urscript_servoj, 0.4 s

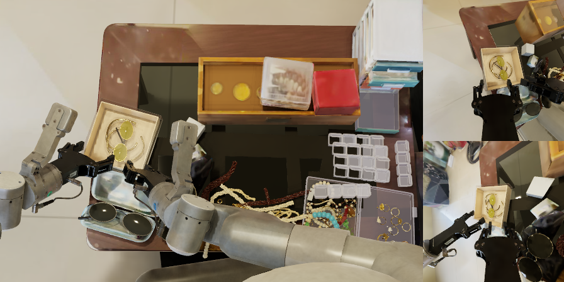R joints 23 -2 -77 -64 93 -13 -42, 380 159 61, 56 34 -76, -22 -82 -53, 33. L joints -40 54 88 -72 -71 9 -15, 426 246 52, 42 -48 -78, -53 -82 22, 67. Camera 133 51 1272, 23 -3 -97, -14 -99 0
servoj([0.4027, -0.0386, -1.3394, -1.1158, 1.6268, -0.2270, -0.7387]) # right
rq_move(135) # right
servoj([-0.6962, 0.9435, 1.5385, -1.2506, -1.2399, 0.1571, -0.2624]) # left
rq_move(10) # left

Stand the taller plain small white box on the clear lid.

servoj([0.4152, 0.1145, -1.3468, -1.3889, 1.6072, -0.1912, -0.9192]) # right
rq_move(131) # right
servoj([-0.7513, 0.9744, 1.5348, -1.3468, -1.2376, 0.2627, -0.2159]) # left
rq_move(58) # left
